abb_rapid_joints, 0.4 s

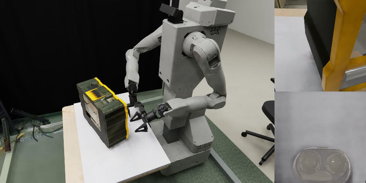R joints -40 -40 81 110 -18 -50 30, 374 39 37, 1 45 -90, 100 -1 0, 89. L joints -30 3 2 -125 5 26 0, 455 237 136, 94 -2 -35, -1 -100 3, 89. Camera 722 1029 969, -28 -78 -56, -94 34 0
T_ROB_R: MoveAbsJ [-39.6,-40.0,80.5,109.9,-17.9,-49.8,30.2], vmax, fine, tool0;
T_ROB_R: g_MoveTo 89.3;
T_ROB_L: MoveAbsJ [-29.8,3.1,2.2,-124.7,5.2,25.6,0.3], vmax, fine, tool0;
T_ROB_L: g_MoveTo 89.0;

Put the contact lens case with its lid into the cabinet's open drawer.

T_ROB_R: MoveAbsJ [-39.8,-38.7,82.3,107.9,-18.8,-48.9,28.5], vmax, fine, tool0;
T_ROB_L: MoveAbsJ [-29.9,3.0,1.9,-124.7,5.0,25.5,0.1], vmax, fine, tool0;
T_ROB_L: g_MoveTo 88.9;
